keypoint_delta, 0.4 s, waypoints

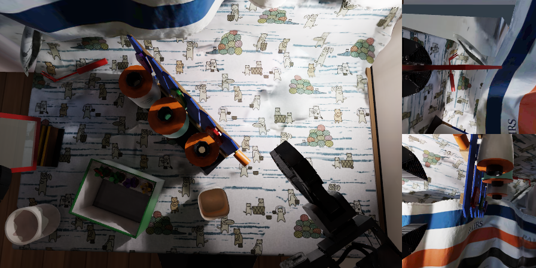R 142 463 39, -56 11 82, -14 -99 4, 63. L -462 554 -1, 17 30 94, 97 -21 -11, 6. Camera 691, -1 99 15, 100 1 0

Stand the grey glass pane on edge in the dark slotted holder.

R500500500500500501500500501 L496507498494501501506498500
